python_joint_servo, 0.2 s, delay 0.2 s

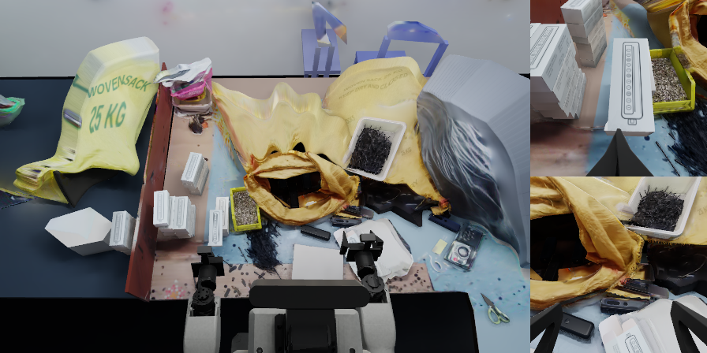R joints 30 -3 -3 127 -3 -26 1, 447 -247 235, 94 0 -34, 1 -100 1, 89. L joints -37 3 4 -130 6 30 -2, 403 263 210, 89 4 -45, 5 -100 -1, 0. Camera 55 57 1388, 47 1 -88, 0 -100 -1
right.servo_j([0.531, -0.060, -0.045, 2.211, -0.058, -0.457, 0.020])
right.gripper.move(0.089)
left.servo_j([-0.638, 0.057, 0.077, -2.264, 0.100, 0.528, -0.039])
left.gripper.move(0.000)

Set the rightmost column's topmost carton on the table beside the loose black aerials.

left.servo_j([-0.663, 0.061, 0.067, -2.204, 0.095, 0.377, -0.024])
left.gripper.move(0.072)
